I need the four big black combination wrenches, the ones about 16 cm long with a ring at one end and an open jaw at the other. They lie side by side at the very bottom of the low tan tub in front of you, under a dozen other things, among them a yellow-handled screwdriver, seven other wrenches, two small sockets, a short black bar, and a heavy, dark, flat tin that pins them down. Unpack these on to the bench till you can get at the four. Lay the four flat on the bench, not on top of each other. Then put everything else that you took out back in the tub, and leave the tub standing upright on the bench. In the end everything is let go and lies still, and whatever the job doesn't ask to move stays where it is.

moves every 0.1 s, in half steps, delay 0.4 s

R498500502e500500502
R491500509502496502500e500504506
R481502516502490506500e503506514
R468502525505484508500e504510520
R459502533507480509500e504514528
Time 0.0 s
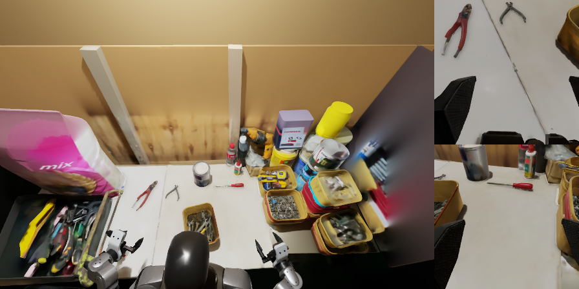C549 R552716305464526590593505536082e538721236 L410720306531559574593496464083e415715242

R445500541507474509500e507516536
R433496546509468511500e508516544
R420494547509462511500e508516550
R407490546509456511500e507516556
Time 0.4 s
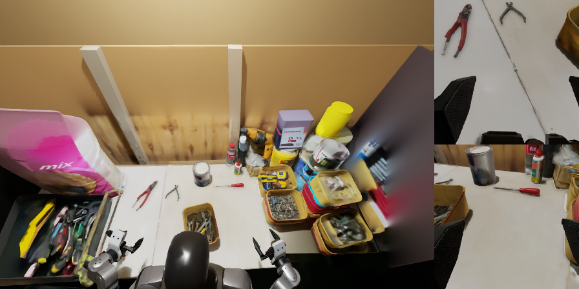C549 R548716308458522588591507542082e538722239 L410720306531559574593496464083e415715242

R395486545511452507500e505514562
R385480539510448505500e504512568
R376478530512444503500e502508572
R369474521512440499500e500502578
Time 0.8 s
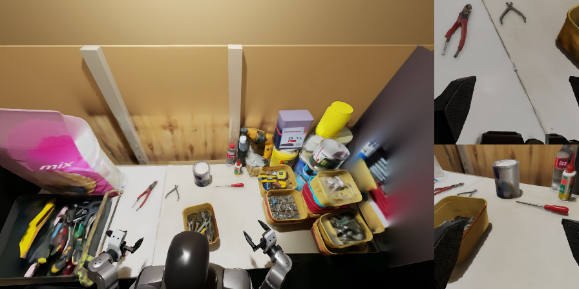C549 R536715316440513579580510559082e539725247 L410720306531559574593496464083e415715242

R364474509514436495500e496498581
R361474495515434491500e495492585
R362478481515434485500e493486583
R365482469516434479500e491478585
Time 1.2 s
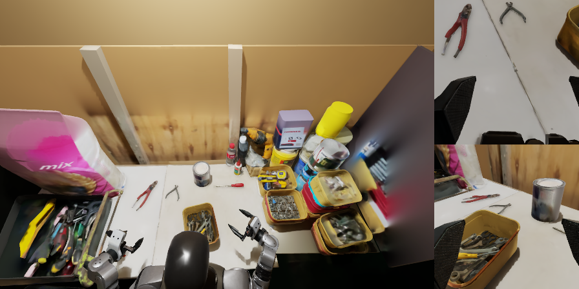C549 R516710323418504558558506581082e540727259 L410720306531559574593496464083e415715242

R372490456518436472500e487470585
R381500445520436468500e485464582
R395512438521440462500e482458578
R409522437523442458500e480452574
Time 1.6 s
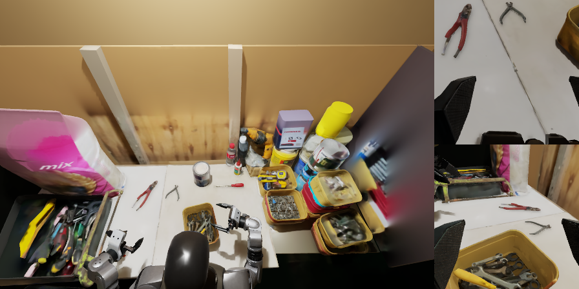C549 R493705322403505523522494597082e539725274 L410720306531559574593496464083e415715242

R425534436524446454500e478448570
R443544440526450450500e477442564
R460554447528456448500e478440556
R475558458528462448500e478438550
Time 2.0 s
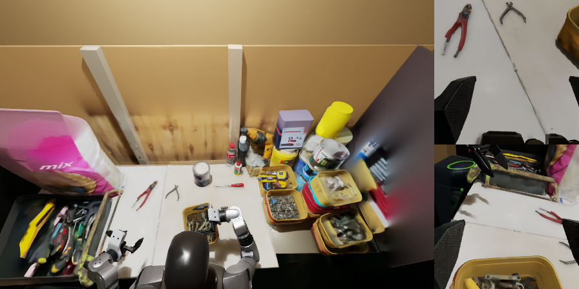C549 R471704311405527483477480595082e536718290 L410720306531559574593496464083e415715242

R489562469530466445500e477436544
R505562484532472445500e477434538
R516562497532476447500e479436532
R525556508532482449500e480438524
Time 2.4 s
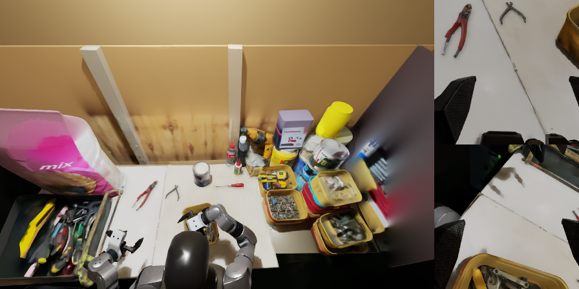C549 R463711302423554466448477582082e532709300 L410720306531559574593496464083e415715242

R532550518532484451500e480440520
R538542527532488455500e481440516
R541534535533492459500e485444511
R539524539531494463500e485448507
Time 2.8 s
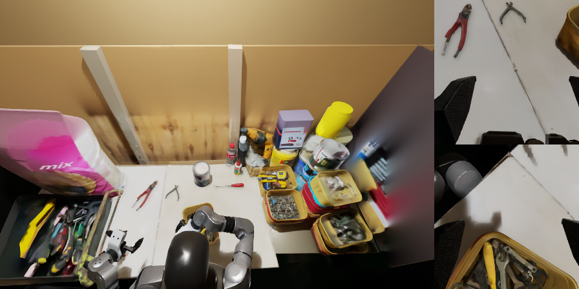C549 R465724299456584468425485565082e528697307 L410720306531559574593496464083e415715242

R535516541529496468500e484454505
R533510541526498472500e486458503
R531504540524500476500e490464501
R525500534520500480500e492470501
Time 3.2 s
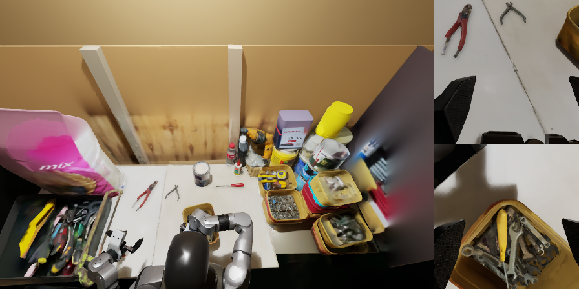C549 R472730302479596479418495557082e526688309 L410720306531559574593496464083e415715242

R516496529517500487500e492476499
R508492523511500493500e496482500
R499490518508502499500e498488500
R495490514508502501500
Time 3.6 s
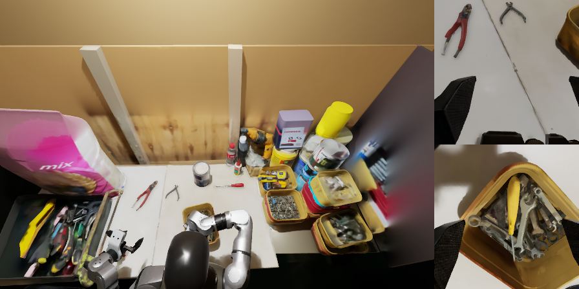C549 R479734307497600492416502555082e524682310 L410720306531559574593496464083e415715242

R493488513506500502500
R493488513506500502500
R491488511506500504500
R493490507
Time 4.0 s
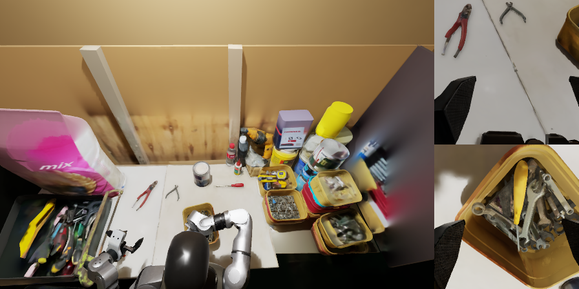C549 R482734309503600495417505555082e523680310 L410720306531559574593496464083e415715242

R494492504
R496496504
R498498502
hold
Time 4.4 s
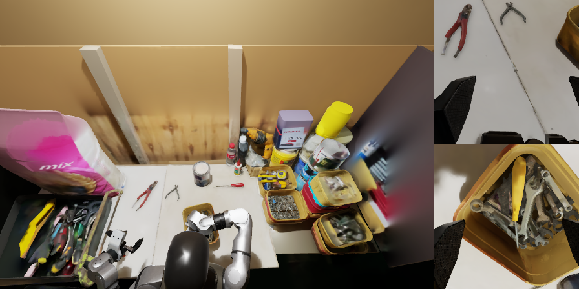C549 R481733310503600497417504555082e523679310 L410720306531559574593496464083e415715242

hold
hold
hold
R500508502500500500460
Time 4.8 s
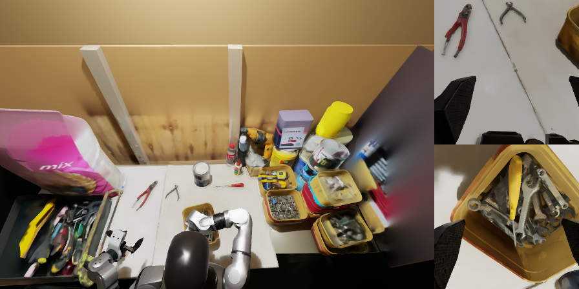C549 R481733310502600498417503556082e523679310 L410720306531559574593496464083e415715242

R498516504500500500460
R500522502500500498460
R502526502498500498479
R502530502498500498492e494500500
R502532502e492500501
R504554500
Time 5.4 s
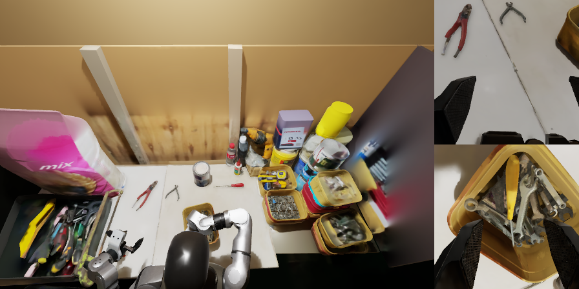C549 R480734311501600499417502555038e523679310 L410720306531559574593496464083e415715242

R502574500498502496500
R502562502
R504550504
R506550504
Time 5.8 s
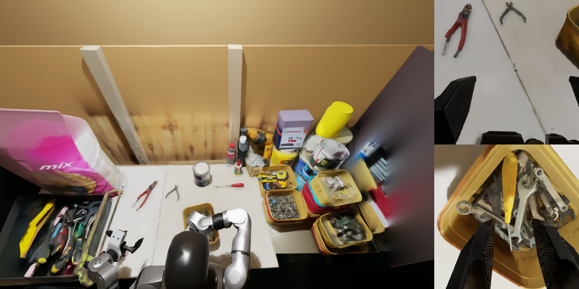C549 R480740312501600499417501555030e522681310 L410720306531559574593496464083e415715242

R504548498
R504538500
R504526500
R504522498
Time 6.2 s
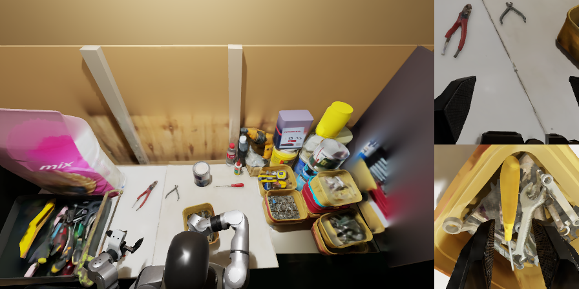C549 R480750312502600499417502556030e520686310 L410720306531559574593496464083e415715242

R504516496498500500477
R504510496498500500477
R504506496498500498487
R504506496498500498492
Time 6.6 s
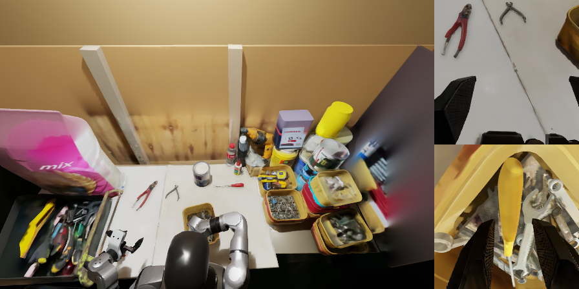C549 R480754312502600499417502556030e519690310 L410720306531559574593496464083e415715242

R504506496498500498492
R504506494498500498492
R504488496
R504472496
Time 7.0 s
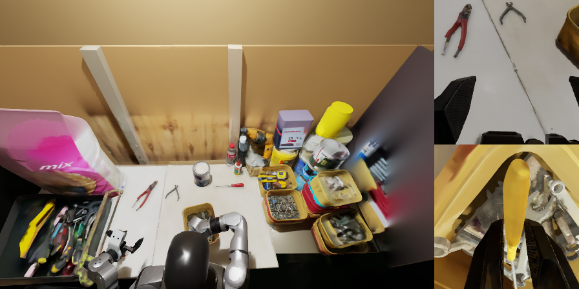C549 R480755312501600499417502556015e520690310 L410720306531559574593496464083e415715242

R502448496
R496432494
R496428494
R498432494
R498456494
R496478494
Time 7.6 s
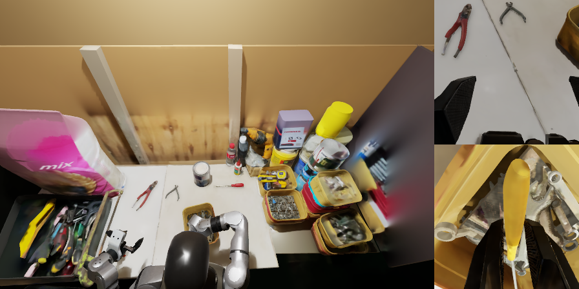C549 R481750313503600500418502557015e520687310 L410720306531559574593496464083e415715242

R498492496
R498492498
R498494498
R498494500
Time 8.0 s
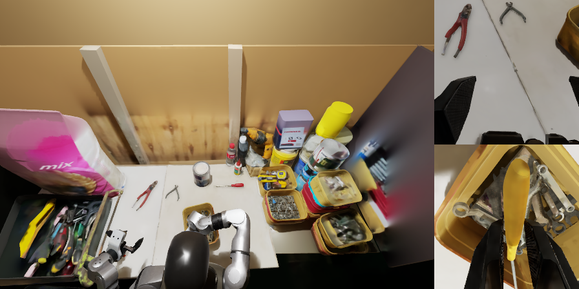C549 R480741313503600499418503557015e521681310 L410720306531559574593496464083e415715242

R498496500
hold
hold
hold
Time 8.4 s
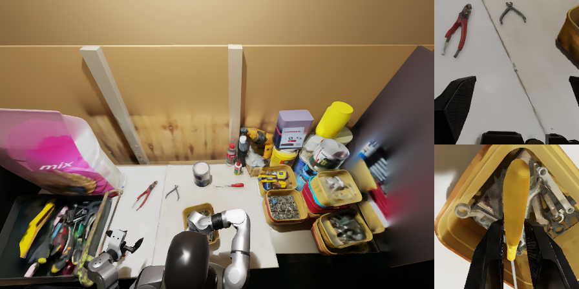C549 R480740312502600499418503557015e521681310 L410720306531559574593496464083e415715242

hold
R523500512500496500490
R546500522500494500490
R567502529500490500490
R571506528500486498490
R571506528498486498490
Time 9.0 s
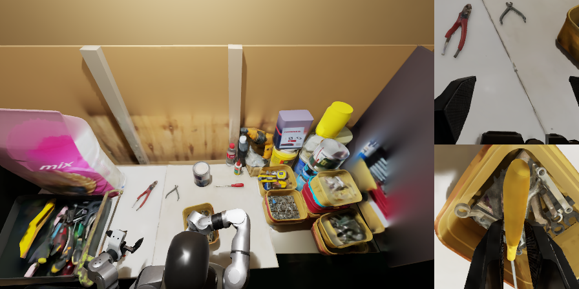C549 R481739313502600499418502556015e524680310 L410720306531559574593496464083e415715242

R571506528498486498490
R573506532500488498490
R573508532500488498490
R573510532498488498490
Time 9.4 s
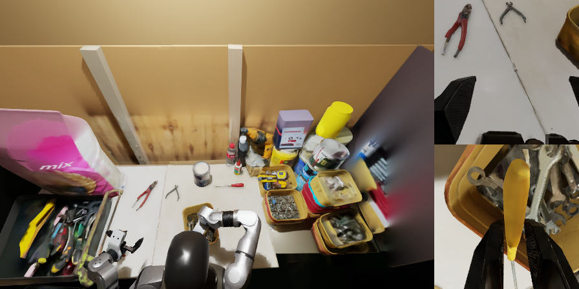C549 R492739318501600499416502554015e533679307 L410720306531559574593496464083e415715242

R575510534498490500490
R575510534498490500490
R575512534498490500490
R575516534498490498490
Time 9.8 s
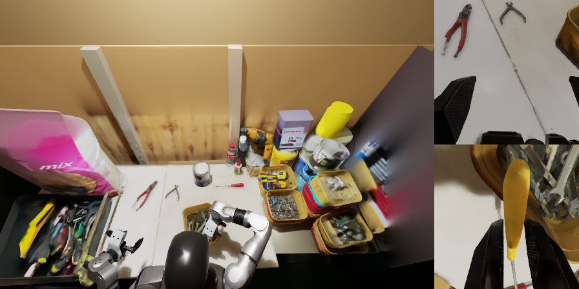C549 R504739324502600499413502549015e542678303 L410720306531559574593496464083e415715242

R577518532500490498490
R577526532500492498490
R577534530498490498490
R564530525498494498490
